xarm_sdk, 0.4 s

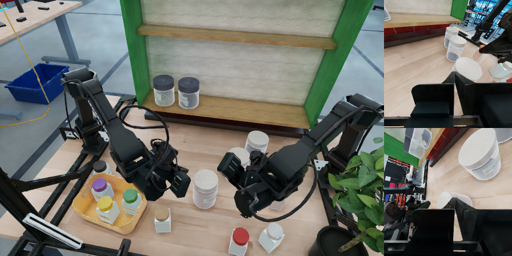R -148 -81 143, 55 59 -59, -2 -70 -72, 0. L -148 55 136, 55 -65 -52, -67 -72 19, 0. Camera -593 -34 717, 74 11 -66, 16 -99 1
right.set_servo_cartesian([-148.2, -80.6, 142.7, -129.3, -21.8, -26.2])
right.set_gripper_position(0)
left.set_servo_cartesian([-147.6, 54.7, 135.6, 159.7, -56.5, -26.1])
left.set_gripper_position(0)

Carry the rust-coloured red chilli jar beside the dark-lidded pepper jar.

right.set_servo_cartesian([-152.9, -80.9, 133.6, -127.7, -21.6, -27.8])
left.set_servo_cartesian([-151.2, 52.7, 128.1, 158.1, -54.4, -25.5])
